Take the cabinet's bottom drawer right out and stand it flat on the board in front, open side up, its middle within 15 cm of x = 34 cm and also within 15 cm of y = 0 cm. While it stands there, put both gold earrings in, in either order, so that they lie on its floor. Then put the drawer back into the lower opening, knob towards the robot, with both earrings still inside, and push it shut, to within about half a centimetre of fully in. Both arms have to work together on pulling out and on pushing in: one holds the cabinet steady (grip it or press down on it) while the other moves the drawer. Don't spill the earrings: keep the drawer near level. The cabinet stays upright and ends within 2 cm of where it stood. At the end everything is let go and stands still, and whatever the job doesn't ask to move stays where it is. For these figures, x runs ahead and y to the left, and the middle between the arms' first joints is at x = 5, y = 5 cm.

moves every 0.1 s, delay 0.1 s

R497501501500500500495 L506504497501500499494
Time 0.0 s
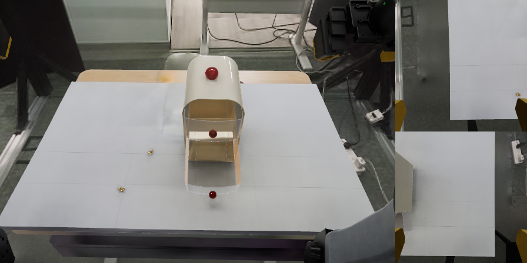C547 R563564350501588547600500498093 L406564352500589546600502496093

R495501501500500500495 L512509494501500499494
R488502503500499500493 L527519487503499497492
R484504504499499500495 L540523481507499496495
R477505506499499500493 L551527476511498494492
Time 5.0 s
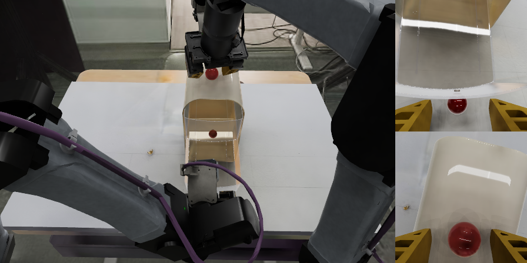C547 R505585368493592539598500518047 L508634327523560577596475490046

L499503503
L500503500
L501503499
L501502499
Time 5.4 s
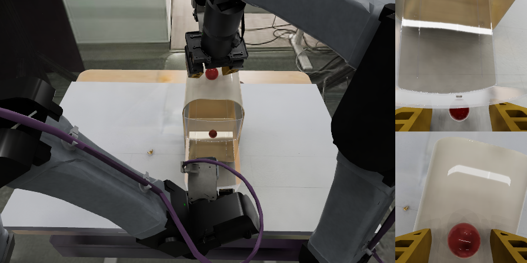C547 R506585368493592539598500518047 L508634327523560576597476490046

hold
hold
hold
hold
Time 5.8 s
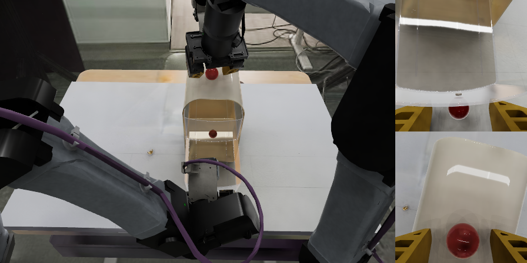C547 R506585368493592539598499518047 L508635327523561576597477490046

R500500499500500500460 L500499501500499499460
R500500499500500500460 L500499500500499499460
R500500499499500500474 L500499500500499499476
R500500499499500501474 L500499500500499499484
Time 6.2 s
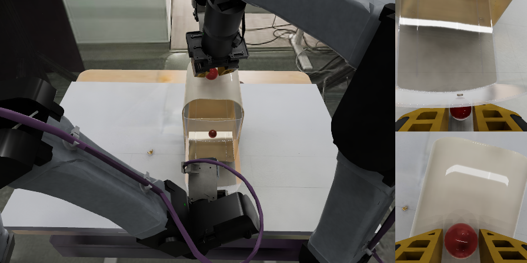C547 R506585369493592539598499518026 L508635327523561576597476490016

R500500499499500501474 L500500500500499499484
L500500500500500500484
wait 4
R499501499 L500496499497500500490
R500503499500500500490 L500492497493500500490
R500503499 L500485493486500500490
R500503499 L499479488481501500490
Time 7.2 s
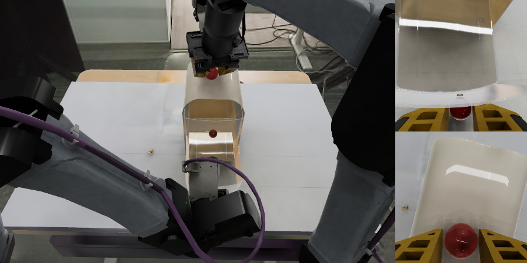C547 R506585369493592539598499519027 L509634327522563575597476491017

R500503499 L497477478480502500490
R500503499 L497477469481502500490
R500503499 L496482459487502500490
R500503499 L495487453492501501490
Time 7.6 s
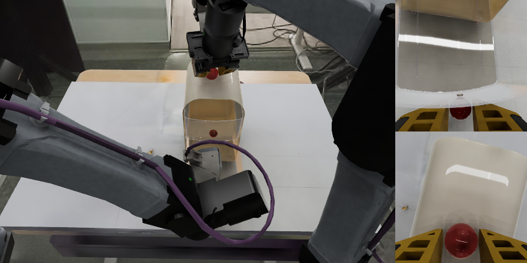C547 R506585369493592539598499519027 L509630324522574563597474497017

R499503499 L494490448496502501490
R499503499 L495489450
R500503499 L494488456
R499503499 L495487462
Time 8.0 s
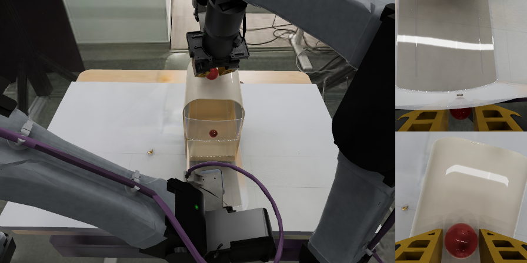C547 R506585369493592539598499519027 L510630309523578559597474496017

R499503499 L486488472
R499503499 L477490482
R499503499 L461491495502500502490
R499503499 L447492502503503502490
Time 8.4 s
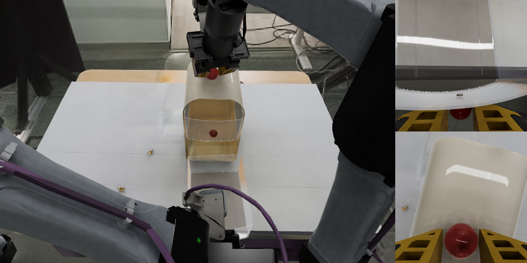C547 R506585369493592540598499519027 L508630299525579557596473496017

R499503499 L446493509503503502490
R499503499 L457495512503504500490
R499503499 L475503512502504499490
R499503499 L483511512502503499490
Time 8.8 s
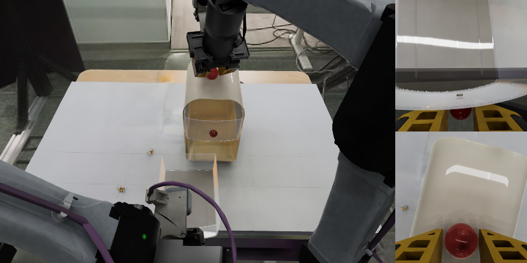C547 R506585369493592540598499519027 L494630301524579557597475495017

R499503499 L491512508501503500490
R499503499 L495510503500503499490
R499503499 L497505501501503500490
R499503499 L495504501
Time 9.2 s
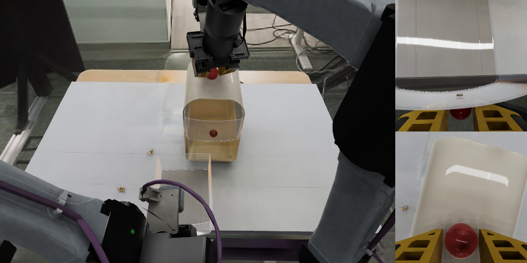C547 R506585369493592540598499519027 L492633304526579556596473494017

R499503499 L492504502501502502490
R499503499 L491504502501502503490
R499503499 L490504502501502503490
R499503499 L490504502502502503490
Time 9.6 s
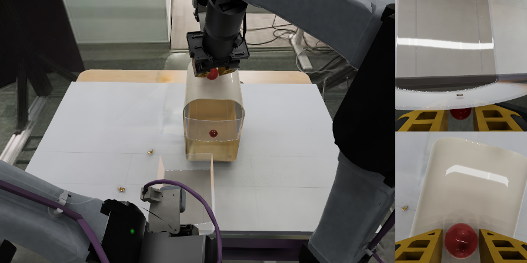C547 R506585369493592540598499519027 L493633304527578556596472494017

R499503499 L492503501501501503490
R499503499 L496499501
R499503499 L498498501
R499503499 L498498501
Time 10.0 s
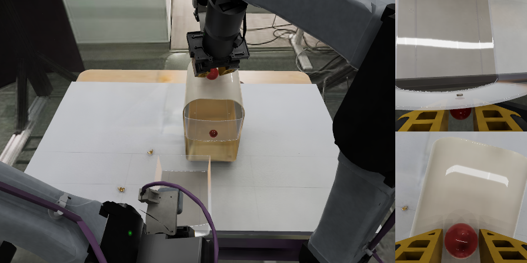C547 R506585369493592540598499519027 L491634304525579556596475492017

R499503499 L498498501
R499503499 L498498501
R499503499 L499498501
R499503499 L499498500
R499503499
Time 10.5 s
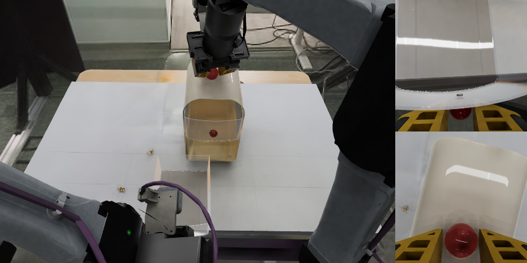C547 R506585369493592540598499519027 L491634304525579556596475492017

R499503499
R499503499
R499503499
R499503499
R499503499 L500499500501500499519
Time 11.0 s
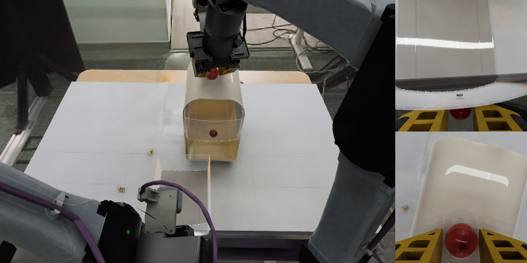C547 R506585369493592540598499519027 L491634304526579556596474492017

R499503499 L500499500501500499519
R499503499 L500499500501500500516
R499503499
R499503499
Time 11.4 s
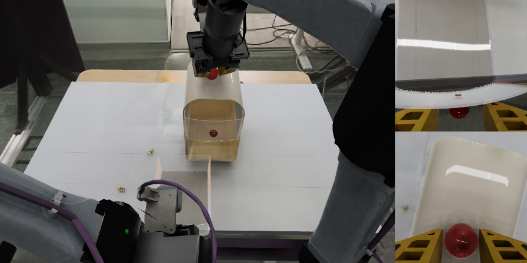C547 R506585369493592540598499519027 L491633304526578557596473492034

R499503499
R499503499 L499498496
R499503499 L497495493
R499503499 L491482487
R499503499 L486468481
R499503499 L477458494498502501500
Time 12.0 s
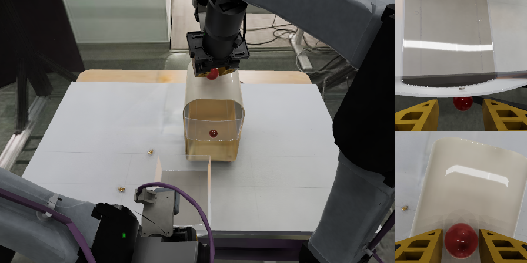C547 R506585369493592540598499519027 L489631302526578557596474491034

R499503499 L471456509496504504500
R499503499 L463470533493509509495
R499503499 L457487549490516516495
R499503499 L457504555487523521500
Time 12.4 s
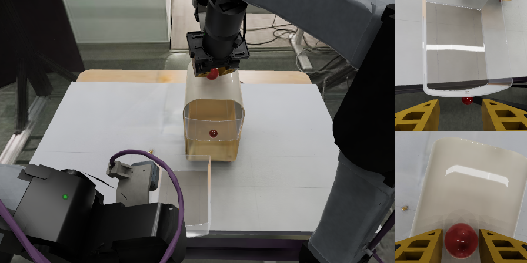C547 R506585369493592540598499519027 L481616309529578556595471492031

R499503499 L462513551485530523500
R499503499 L479518549482535521500
R499503499 L493518551481538517500
R499503499 L508516555482538513500
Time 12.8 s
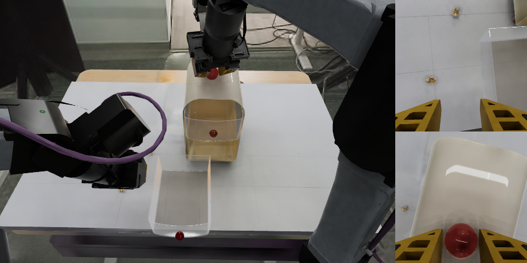C547 R506585369493592540598499519027 L464619332513589543599492485030

R499503499 L514513558483537509500
R499503499 L517518550485534506500
R499503499 L517524543486531505500
R499503499 L516524527488525503500
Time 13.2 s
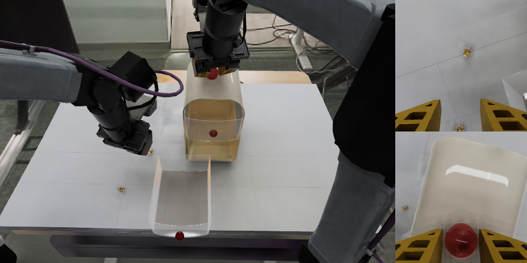C547 R506585369493592540598499519027 L464625353508596527592504462030

R499503499 L515520516489519501500
R499503499 L512511506492513498500
R499503499 L511505502494508496500
R499503499 L509503499494505495500
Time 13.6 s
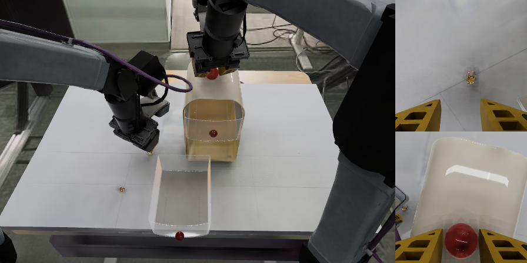C547 R506585369493592540598499519027 L466631359505598520585506447030

R499503499 L510502499495504495500
R499503499 L510502499495503495500
R499503499 L510502499495503495500
R499503499 L509503499495502495500
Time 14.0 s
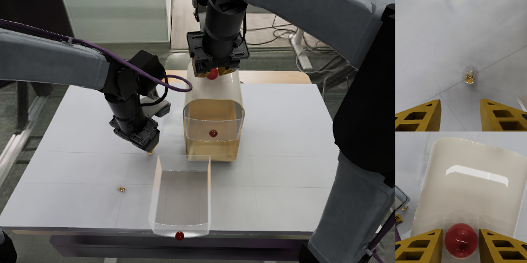C547 R506585369493592540598499519027 L467631360507598519583505445030

R499503499 L506503498496501497500
R499503499 L503502497497501498500
R499503499 L502501498
R499503499
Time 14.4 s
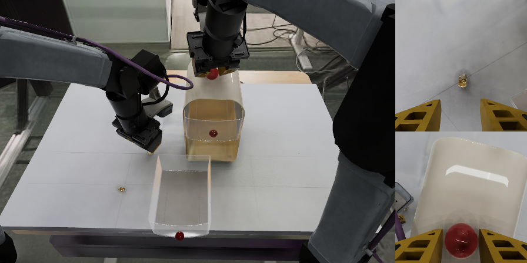C547 R506585369493592540598499519027 L468632359510598515583501444030

R499503499
R499503499
R499503499
R499503499 L501505502500499500500
R499503499 L502511504500498500500
R499503499 L503518506501497500500
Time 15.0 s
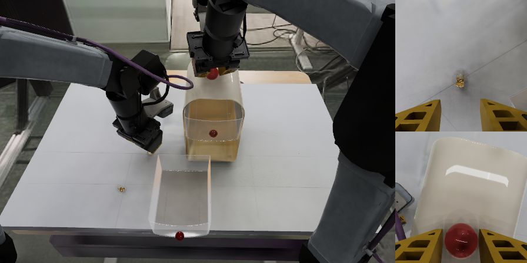C547 R506585369493592540598499519027 L468632359510599514583500443030

R499503499 L505522508502497500500
R499503499 L505519509503497499500
R499503499 L505516508503497499500
R499503499 L503509506504497498500
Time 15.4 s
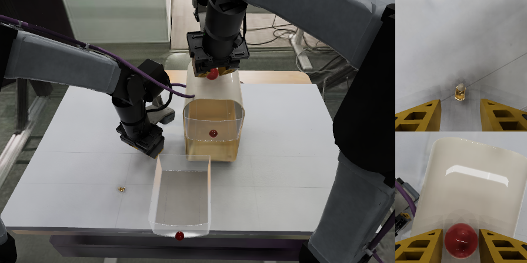C547 R506585369493592540598499519027 L469638359508599512583500444030

R499503499 L502506504503498499500
R499503499 L501504503503498499500
R499503499 L500505501502498499500
R499503499 L500505501502498499500
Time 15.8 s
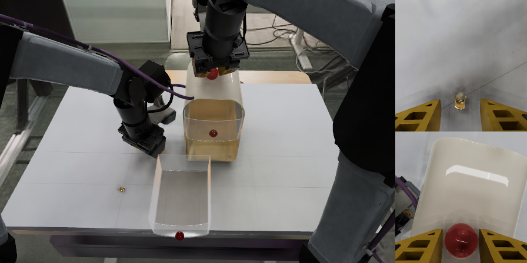C547 R506585369493592540598499519027 L469639360509599513583500444030

R499503499 L500505501502498499500
R499503499 L499505500
R499503499 L499503500
R499503499
